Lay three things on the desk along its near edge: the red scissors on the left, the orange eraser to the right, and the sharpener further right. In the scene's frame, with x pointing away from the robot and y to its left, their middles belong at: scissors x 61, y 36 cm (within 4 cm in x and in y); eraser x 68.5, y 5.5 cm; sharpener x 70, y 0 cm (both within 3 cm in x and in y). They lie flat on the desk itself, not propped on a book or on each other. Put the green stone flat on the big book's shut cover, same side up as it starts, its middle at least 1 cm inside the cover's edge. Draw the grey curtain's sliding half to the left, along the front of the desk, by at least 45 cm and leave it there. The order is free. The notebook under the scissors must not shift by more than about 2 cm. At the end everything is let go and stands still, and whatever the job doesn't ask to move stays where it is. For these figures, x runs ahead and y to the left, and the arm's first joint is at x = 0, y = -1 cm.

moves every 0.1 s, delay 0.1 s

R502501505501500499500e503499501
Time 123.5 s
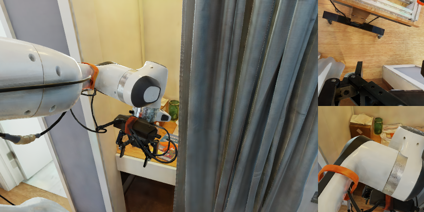C526 R478614366474595482407481531086e437528278

R505504518502500496500e510498504
R509507537505500492500e519495510
R510510555507500490500e527493517
R508511567509501488500e530493523
R502511576511501488500e529494528
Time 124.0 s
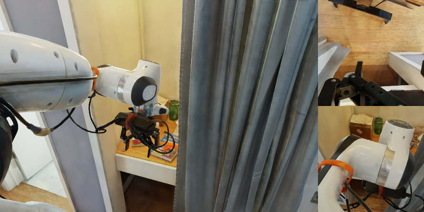C526 R482618387488599492405491530086e445526284

R493509581513500488500e524495531
R486507578514500490500e518497532
R480504572514500491500e512498531
R477502561513499493500e506499527
R479500546510499495500e502500521
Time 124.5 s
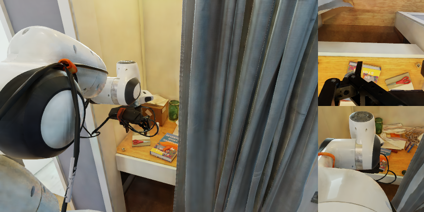C526 R472621426505598518404500527086e453524299

R488500526506499498500e501500512
R497499509e501500504
hold
hold
hold
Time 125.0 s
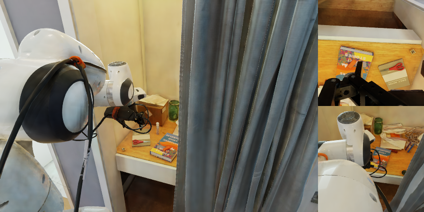C526 R469621433506597523404500527086e453524305

hold
R507509508500504500460
R515519515500507500460
R526533528499511501460
R531538535499514501469
R534539538499515501479
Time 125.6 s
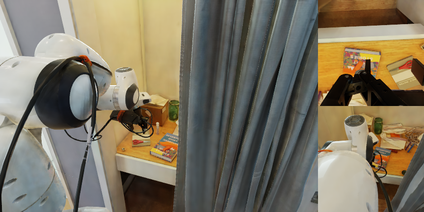C526 R478633441509597521409500542054e452527319

R533540537499515501489
R532540536499515501500
R533540538499515501500
R533540538499515501500
R534540538499515501500
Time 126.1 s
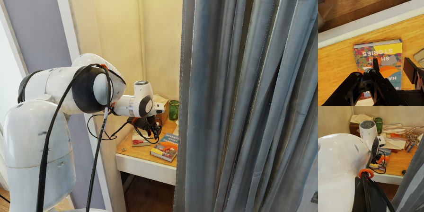C526 R495655460513598515425499566042e451541348

R533540536498514501500
R531539537498514501500
R527533532499513501500
R522527527500510501500
R510512513500505501500
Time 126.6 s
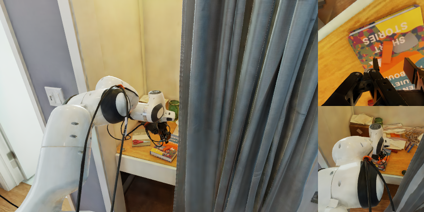C526 R510674476515598510442500582042e454560368

R502502505
R498497500
hold
R500502499
hold
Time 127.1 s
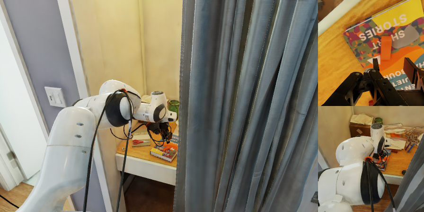C526 R511674477514598510443500582042e456565371

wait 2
R500512501
R501524502
R502532503500499500500
R503531504
R502519503
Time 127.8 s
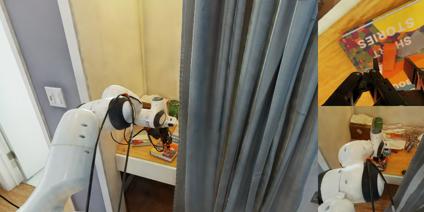C526 R511685478515598509443501582042e457569373

R501511503
R500506502
R500505501
R501504501500499500460
R501501501500499500460
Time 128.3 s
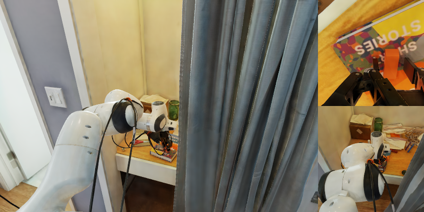C526 R511690478515598509443501582041e458574375

R500499501500499501461
R500500500500499501471
R500500499500500500481
R500500499500500500481
R501491498500500500481
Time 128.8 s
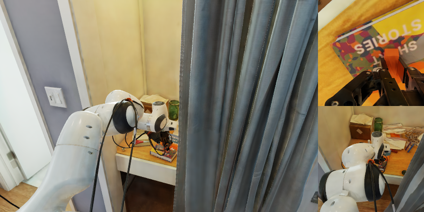C526 R511690479514598510442500582019e458573374

R502483496
R504471493
R505467491
R503480494
R500495497
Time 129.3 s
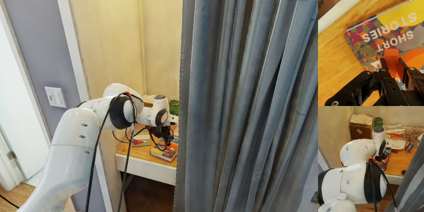C526 R513679477514599510442500582019e458567372

R499505500
R500502501
R501498501
hold
hold
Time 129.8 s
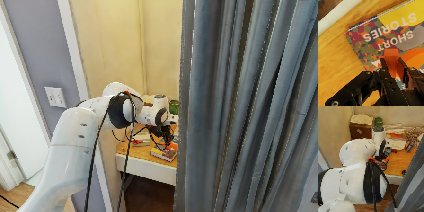C526 R513679476514599510442500581019e458566371

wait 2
R507503489500507500490
R514506478500514500490
R523510464500520500490
R526511458501525500490
R525517460500526499490
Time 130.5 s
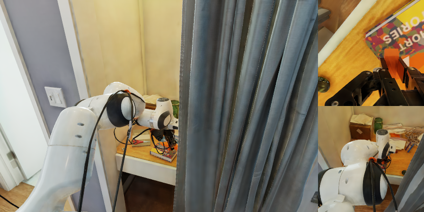C526 R521682466516599506464500593019e458565370

R523521466500526499490
R514526480500514499490
R511529489
R505523497
R504516500
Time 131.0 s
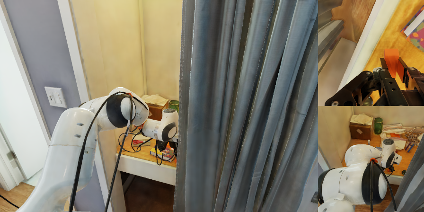C526 R530694452518598500490501600019e458567371

R501508502
R500507502
R500505501501500501517
R501502501501500501517
R501500501501500500517
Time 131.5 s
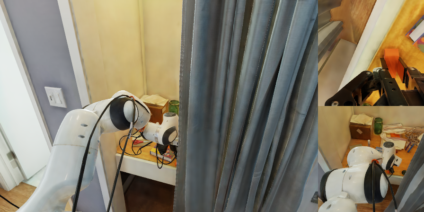C526 R530698452517599501491501600027e460570373

R500500501500500500509
hold
hold
hold
hold
